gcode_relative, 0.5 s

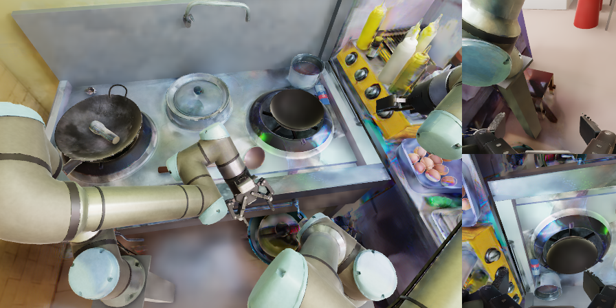R 380 -429 433, 50 -1 -86, 0 100 -2, 88. L 168 -82 170, -57 -47 -68, -52 84 -16, 88. Camera -86 13 944, 53 0 -85, 0 -100 1

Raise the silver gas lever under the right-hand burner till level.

T2 G91 G1 X-12.4 Y-3.7 Z-4.7 A0.5 B2.3 C0.0 S87.6
